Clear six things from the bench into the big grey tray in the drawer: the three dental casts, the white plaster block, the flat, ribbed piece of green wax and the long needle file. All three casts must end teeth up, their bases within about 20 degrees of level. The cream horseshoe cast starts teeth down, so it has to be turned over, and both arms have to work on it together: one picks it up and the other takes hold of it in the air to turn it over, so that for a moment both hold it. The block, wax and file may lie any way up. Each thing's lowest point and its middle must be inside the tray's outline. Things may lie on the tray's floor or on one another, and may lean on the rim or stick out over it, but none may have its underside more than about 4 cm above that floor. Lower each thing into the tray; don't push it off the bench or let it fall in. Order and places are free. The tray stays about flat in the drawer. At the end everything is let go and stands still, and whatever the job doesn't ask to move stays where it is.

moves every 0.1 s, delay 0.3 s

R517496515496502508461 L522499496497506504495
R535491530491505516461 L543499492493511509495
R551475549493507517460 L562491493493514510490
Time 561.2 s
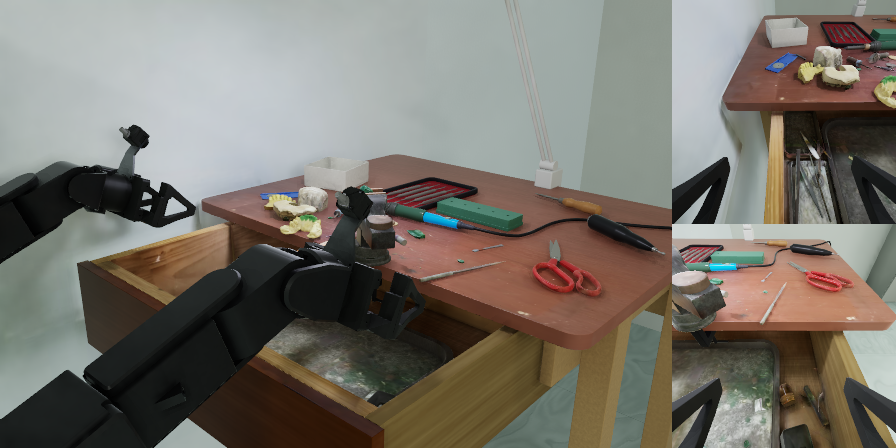C518 R517578423566538565570499429099e445586334 L437577504566538565571498430099e348587430

R550477553492507518463 L567488493493515510493
R546491550488508518478 L567494489492515511500
R545498549485509518493 L568497486491515512500
R532506544488507514500 L566498486492515512500
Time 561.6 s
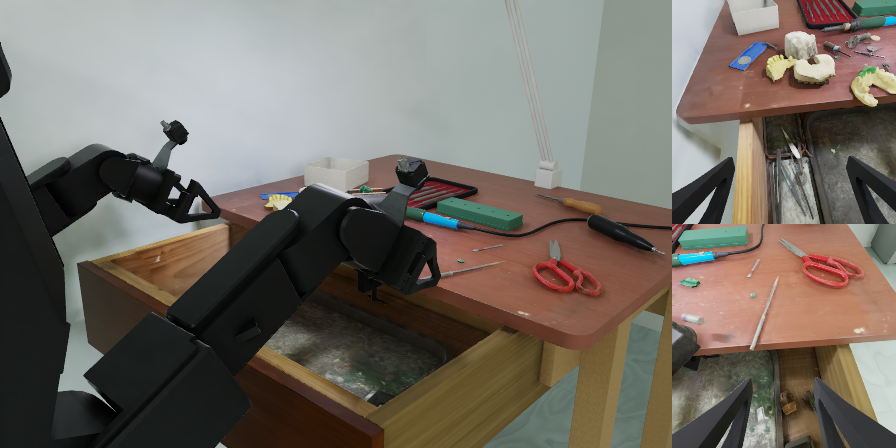C518 R530575434558561554565505424042e460583352 L451577502567553552561501421089e359586440

R519512539490505509500 L563497488494514512500
R505522526491503506500 L550500489495511511500
R501520521493501504500 L541501489496508509500e534477522
R499509512496500502500e507492507 L528502491496506506500e522482518
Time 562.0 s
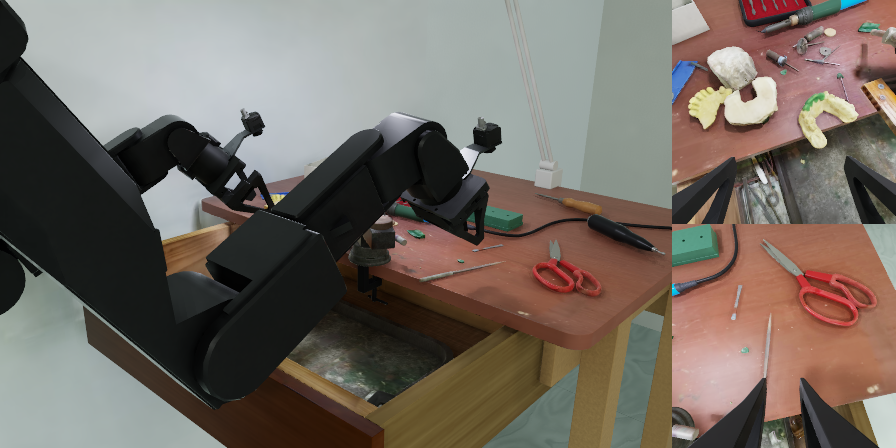C518 R547572450550579535553504415026e479570377 L475576498564569532544501410087e380579454

R499499508e507494502 L520502495499505506500
R501496504 L510501499499502503500
R505497499 L506499498
R505497499 L504498496
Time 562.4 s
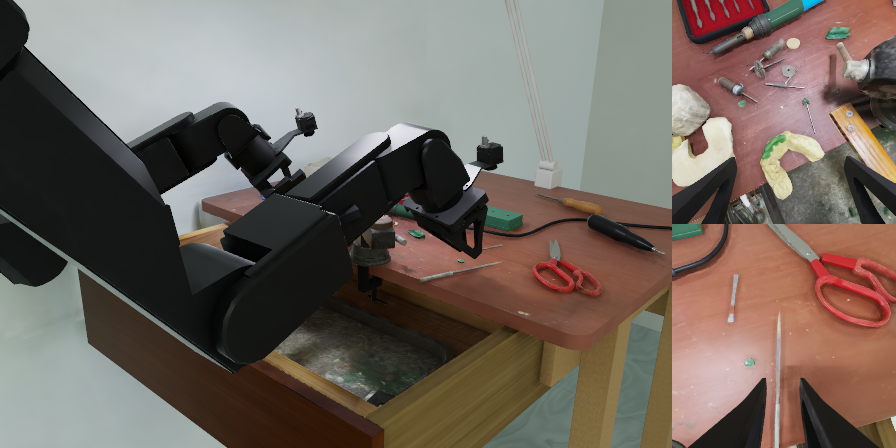C518 R547579456546584527551500414026e481566384 L490576495559577522534501406087e392572462

R505497499 L504498496
R504497499 L504498496
R503499498 L504498496
R502500498 L504497496
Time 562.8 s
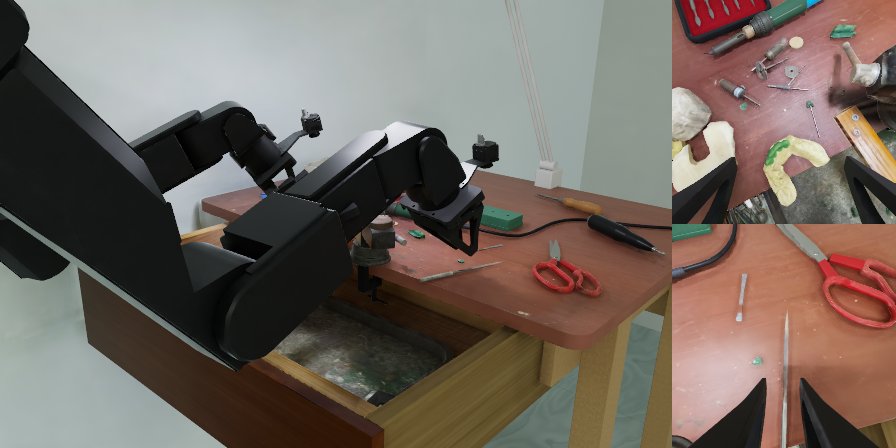C518 R547578457546584527552500414026e481566384 L490576496558579522534501406087e393570464

L503497496
L502498498
hold
hold
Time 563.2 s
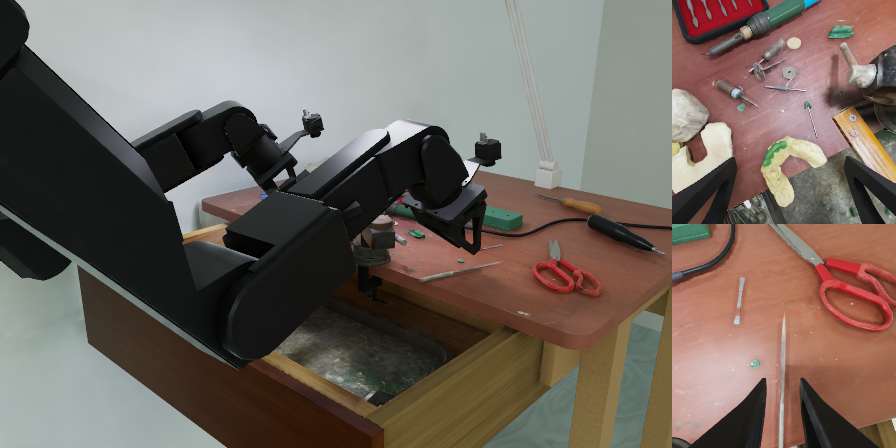C518 R548578456547584527552499414026e482565384 L491576496558579521533501406087e394570463

hold
R502506500498502505500 L500506498496499509505
R503513500496504510500 L499513496493497519505
R505515502497503507500 L505515498496498512500
R503516502499501503500 L507518500499500503500e501494509
R499517501 L498524502e492498510
